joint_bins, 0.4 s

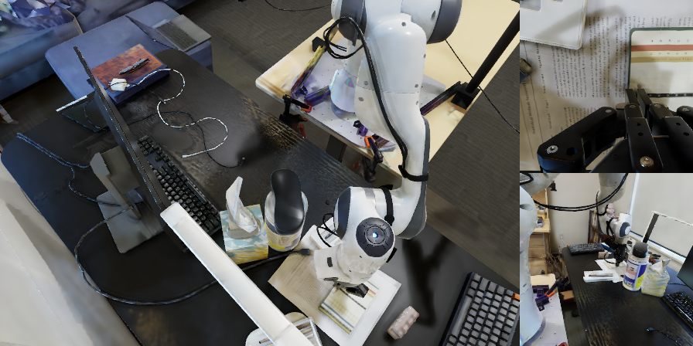R joints 25 43 6 -103 -7 147 36, 557 331 30, 0 0 -100, 0 100 0, 7. Camera 860 320 951, -40 -35 -85, -66 75 0

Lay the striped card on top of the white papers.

127 128 129 128 128 129 128 101
